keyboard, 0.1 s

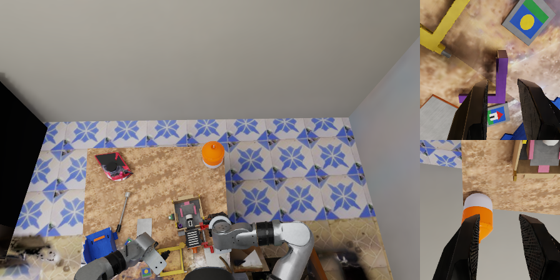R 37 947 194, -9 86 51, -98 1 -19, 29. L -216 1100 79, -18 98 -13, -63 -21 -74, 21. Camera 1146, 1 90 44, 100 -2 0

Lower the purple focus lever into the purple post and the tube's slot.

R> x1 L> f1 s1 x1
